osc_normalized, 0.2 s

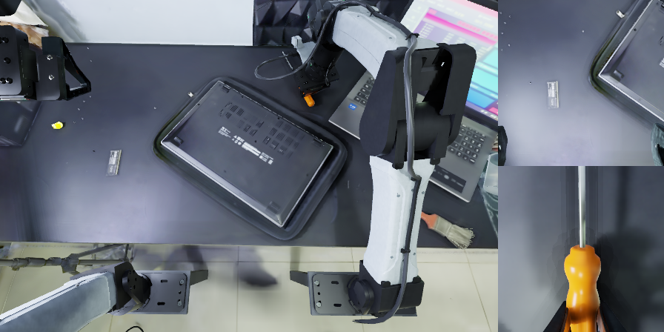R 501 -156 20, 14 6 -99, 35 -94 -1, 19. L 274 277 303, 46 0 -89, 2 -100 2, 98. Camera 55 2 557, 38 0 -93, 1 -100 0

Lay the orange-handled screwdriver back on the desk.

[0.000, 0.000, 0.000, 0.006, 0.000, 0.007, 0.31, 0.000, 0.000, 0.000, 0.000, 0.000, 0.000, -1.00]
